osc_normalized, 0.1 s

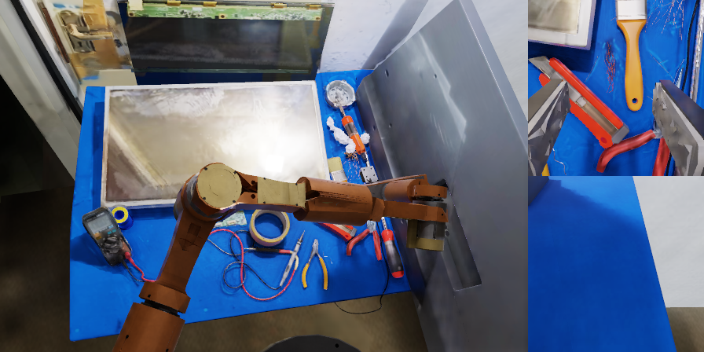R 418 -466 95, 92 -2 -38, -1 -100 2, 84. L 444 -101 151, 34 1 -94, 4 -100 1, 35. Camera 184 242 977, 37 -16 -92, -19 -98 9

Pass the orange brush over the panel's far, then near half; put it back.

done
